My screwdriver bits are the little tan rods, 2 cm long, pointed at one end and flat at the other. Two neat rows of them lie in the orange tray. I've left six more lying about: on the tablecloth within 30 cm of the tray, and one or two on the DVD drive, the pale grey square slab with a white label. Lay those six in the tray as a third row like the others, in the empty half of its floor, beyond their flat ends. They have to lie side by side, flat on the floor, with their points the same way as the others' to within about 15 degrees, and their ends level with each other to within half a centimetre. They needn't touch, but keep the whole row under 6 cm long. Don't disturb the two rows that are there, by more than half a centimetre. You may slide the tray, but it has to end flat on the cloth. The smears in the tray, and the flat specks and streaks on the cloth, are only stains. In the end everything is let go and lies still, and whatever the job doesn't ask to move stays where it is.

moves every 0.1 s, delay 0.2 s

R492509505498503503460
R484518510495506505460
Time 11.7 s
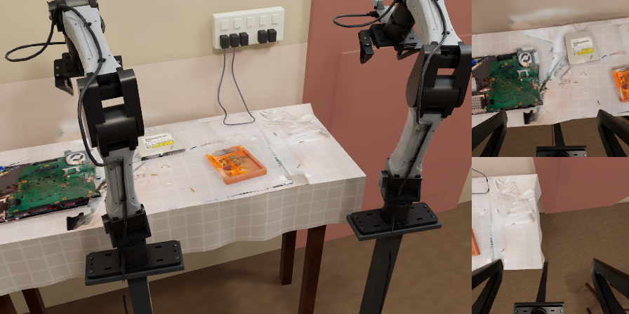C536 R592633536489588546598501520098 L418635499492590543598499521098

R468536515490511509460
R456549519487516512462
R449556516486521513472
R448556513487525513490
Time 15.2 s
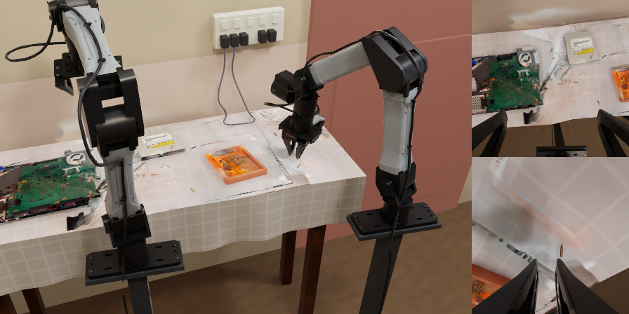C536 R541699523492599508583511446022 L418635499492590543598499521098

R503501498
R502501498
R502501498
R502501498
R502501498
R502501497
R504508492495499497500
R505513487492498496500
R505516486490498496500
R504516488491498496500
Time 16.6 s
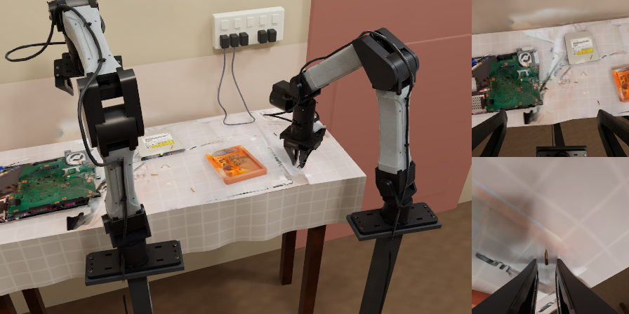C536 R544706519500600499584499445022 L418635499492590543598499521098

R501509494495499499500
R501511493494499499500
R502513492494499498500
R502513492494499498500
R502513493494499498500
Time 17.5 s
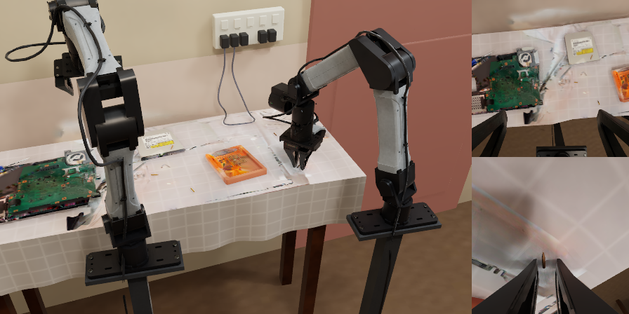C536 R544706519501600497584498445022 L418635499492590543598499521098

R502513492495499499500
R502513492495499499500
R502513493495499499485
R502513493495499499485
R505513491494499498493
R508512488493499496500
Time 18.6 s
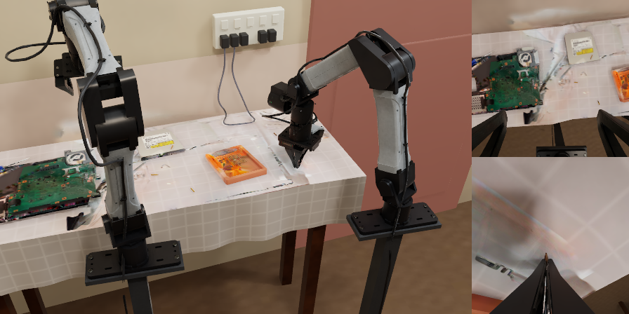C536 R542706520499600499584500445003 L418635499492590543598499521098

R508512488493499496500
R508512489493499496500
R501484496502499504499
R494455503510499512499
R488448505512494513499
R479447509513488513499
R467464507509476507499
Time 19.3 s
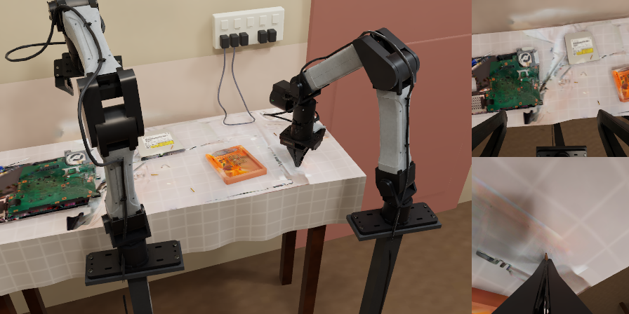C536 R542699520493600505584508446002 L418635499492590543598499521098

R459476505507467502499
R452482504506460499499
R453489502505457497499
R456496499504456495499
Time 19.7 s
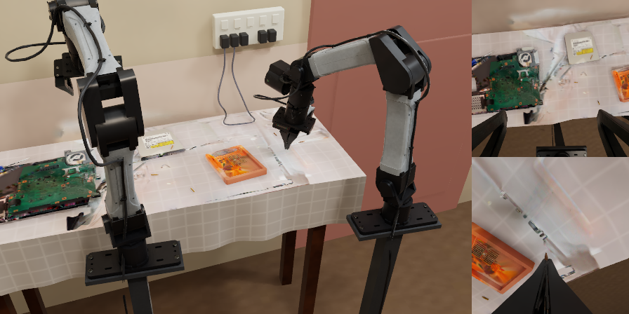C536 R531690521486598510594517471002 L418635499492590543598499521098

R458500497504456494499
R462505495503459494499
R466509494502463494499
R474514495500469494499
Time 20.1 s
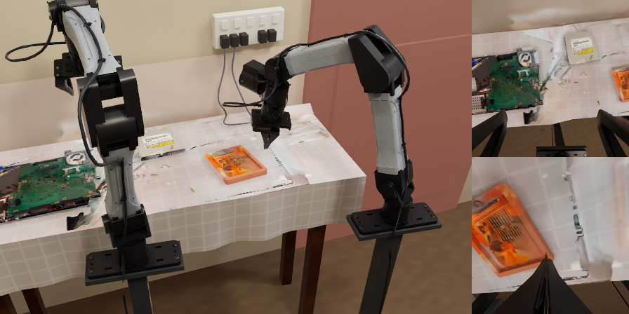C536 R516691520488599507599511513002 L418635499492590543598499521098

R479517495499474494499
R486516497498481495499
R491514498498487496499
R494506500499492498499
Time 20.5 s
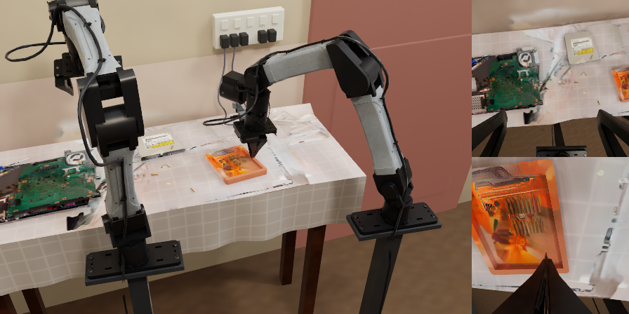C536 R510698517495600503592504538002 L418635499492590543598499521098

R495500502500495500499
R494497503501497501499
R494496503501498502499
R494496503
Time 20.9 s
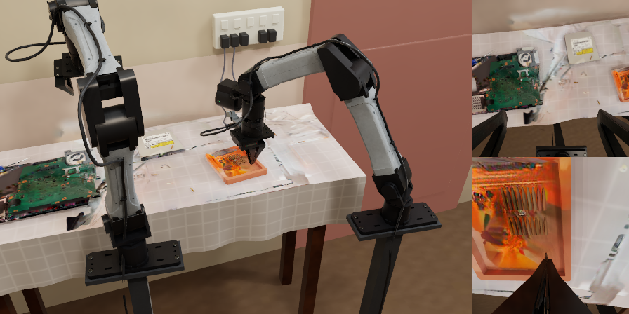C536 R510700517498600501590502543002 L418635499492590543598499521098

R494496503
R494496503
R494496503
R494496502
R494496503
R494496502
R494497502
R495497502
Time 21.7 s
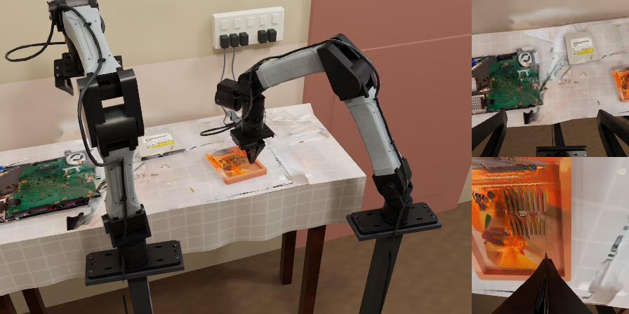C536 R510700517498600501590502544002 L418635499492590543598499521098

R495497502
R495497502
R495497502
R495497502
R495497502
R496498501
R498500500
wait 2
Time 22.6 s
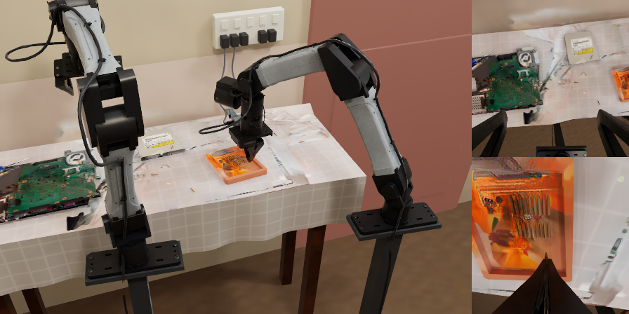C536 R509699518496600502590502544002 L418635499492590543598499521098

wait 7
R500503499499500499499
R501506498
R502508498498500498499
R503509497498500497499
R503510497497500497499
R503509497498500497499
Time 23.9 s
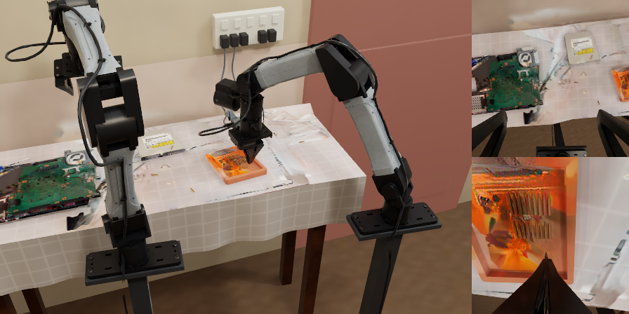C536 R509701517498600500590502544002 L418635499492590543598499521098

R502504497
R502501498
R502499498
R501499498
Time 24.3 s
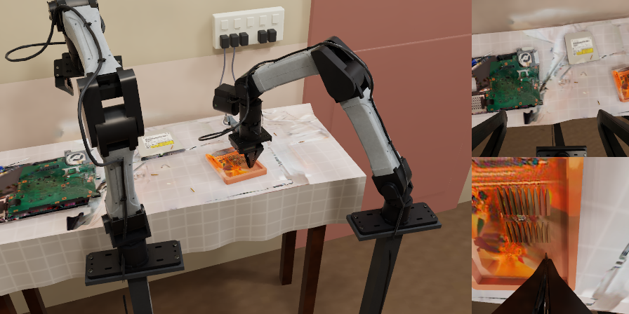C536 R509704517500600499590501544002 L418635499492590543598499521098

R501499499
R502499499
R502499499
R502499498
R502499498
R502499498
R502499498
R502500498
R502500499
R502499499
hold
hold
R501500500500500500514
R500500500500500500508
R500500500500500500505
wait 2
